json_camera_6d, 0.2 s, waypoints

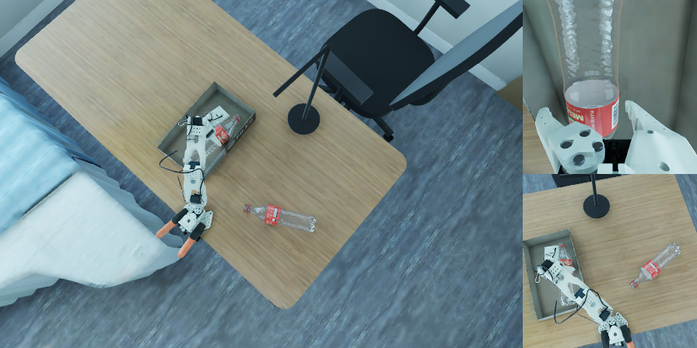R -182 -139 1173, 3 9 100, -71 -70 8, 70. Camera 1191, 1 -21 -98
{"arm": {"position": [-0.182, -0.139, 1.173], "rotation": [-0.701, 0.712, -0.040, -0.713, -0.696, 0.082], "gripper": 0.070}}

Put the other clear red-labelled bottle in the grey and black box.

{"arm": {"position": [-0.173, -0.138, 1.157], "rotation": [-0.720, 0.694, -0.009, -0.693, -0.718, 0.062], "gripper": 0.071}}
